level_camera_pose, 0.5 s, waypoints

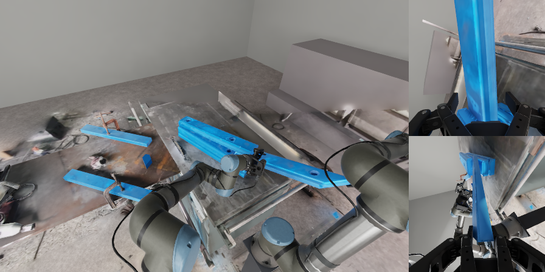R 634 692 487, -94 29 17, 23 93 -29, 35. L 315 786 680, 70 54 47, -27 80 -54, 88. Camera 993, 0 66 75, 100 0 0
R659673372406529517523593471035 L579696420570554547473580446088

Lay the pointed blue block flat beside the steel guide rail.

R659666372407533516527591467004 L583697416583540538483585449088
